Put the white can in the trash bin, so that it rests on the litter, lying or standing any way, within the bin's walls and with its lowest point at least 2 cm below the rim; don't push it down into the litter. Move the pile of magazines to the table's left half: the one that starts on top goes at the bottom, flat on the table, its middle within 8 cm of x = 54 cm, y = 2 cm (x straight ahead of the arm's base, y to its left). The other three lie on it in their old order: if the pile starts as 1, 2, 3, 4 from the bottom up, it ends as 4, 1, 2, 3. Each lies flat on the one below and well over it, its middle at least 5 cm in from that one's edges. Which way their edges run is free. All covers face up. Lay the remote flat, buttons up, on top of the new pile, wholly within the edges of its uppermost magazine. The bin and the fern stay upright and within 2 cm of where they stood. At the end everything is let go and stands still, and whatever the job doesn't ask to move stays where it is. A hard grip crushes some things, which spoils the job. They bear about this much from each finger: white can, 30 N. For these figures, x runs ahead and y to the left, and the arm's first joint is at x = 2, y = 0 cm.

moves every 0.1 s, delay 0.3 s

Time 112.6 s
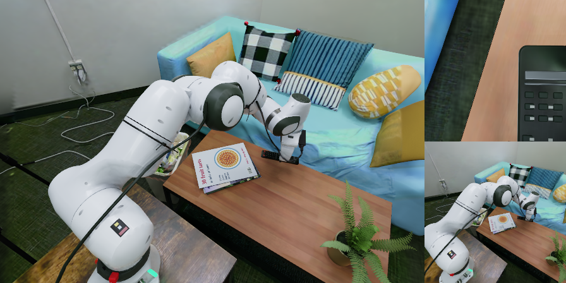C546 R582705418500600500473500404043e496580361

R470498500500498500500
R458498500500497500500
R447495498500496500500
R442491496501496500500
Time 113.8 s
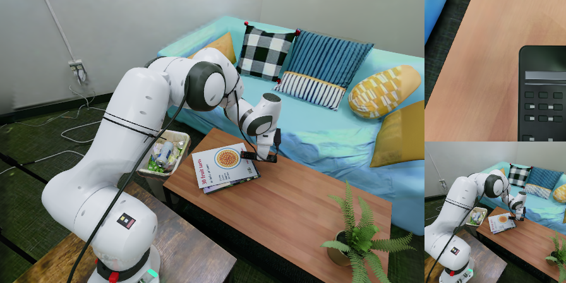C546 R556707421500600499482499402043e484568364

R440487492502498500500
R441487492502498500500
R441487493502498500500
R441488493502498501500
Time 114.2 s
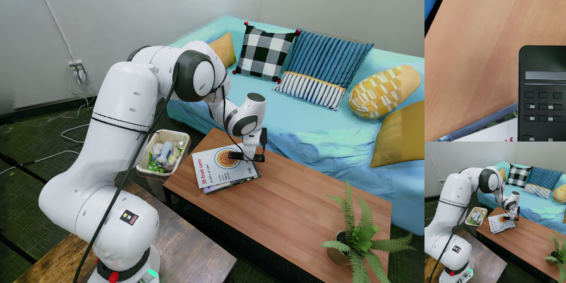C546 R541706421500600499486499401043e477562364

R444488493502498501500e481473486
R453502492
R462515492
R476520491
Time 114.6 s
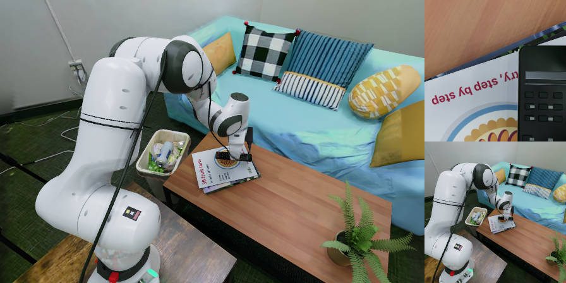C546 R526706421500600499490499401043e471558364

R486521492
R494517495
R497513497
R498507499502501500523
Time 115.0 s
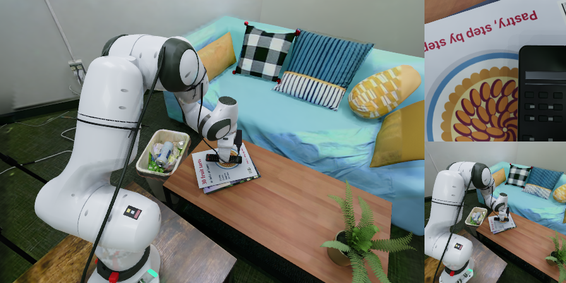C546 R515710420500600499491499400043e469557364

R498502501502500500523
R498502501502500500514
R497501501
R497501501
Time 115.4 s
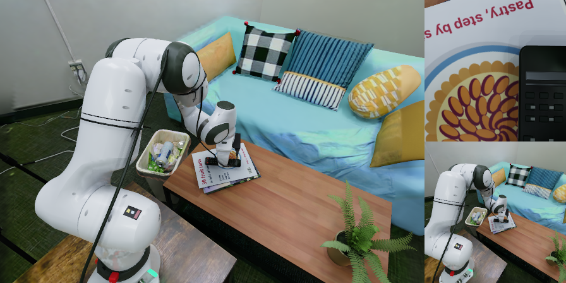C546 R515714419500600499491499400057e469559366

R497501500
R498501499
R498481498
R499460497
